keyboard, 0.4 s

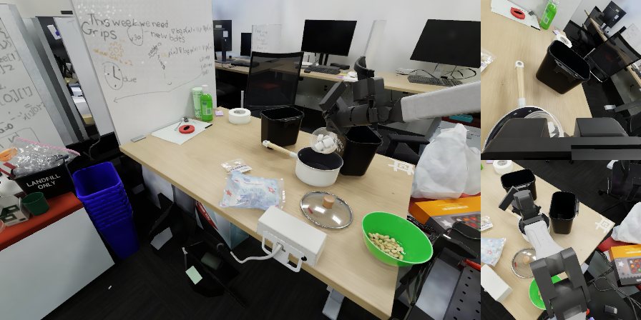R 322 325 694, -34 45 82, 63 -54 56, 5. Camera 532, 1 55 83, 100 -1 0

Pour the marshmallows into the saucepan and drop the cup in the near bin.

> a1 f1 w1 x3
